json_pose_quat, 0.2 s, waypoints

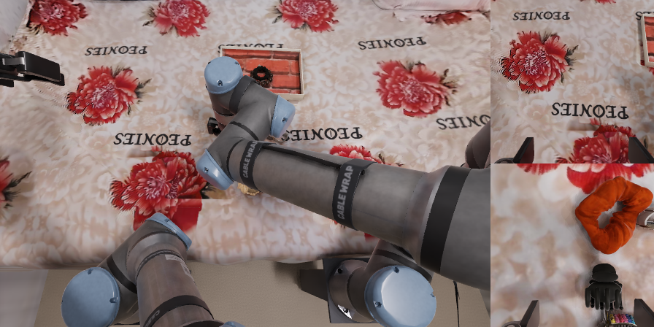R 424 30 87, 6 -4 -100, -23 -97 3, 87. L 370 374 419, 47 2 -88, 2 -100 -1, 88. Camera 60 1 763, 39 0 -92, -1 -100 0
{"right": {"position": [0.424, 0.030, 0.087], "rotation": [0.019, 0.993, -0.113, 0.030], "gripper": 0.087}, "left": {"position": [0.370, 0.374, 0.419], "rotation": [0.007, -0.971, -0.009, -0.241], "gripper": 0.088}}

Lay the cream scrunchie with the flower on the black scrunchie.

{"right": {"position": [0.316, -0.002, 0.062], "rotation": [0.034, 0.986, -0.160, 0.025], "gripper": 0.088}}
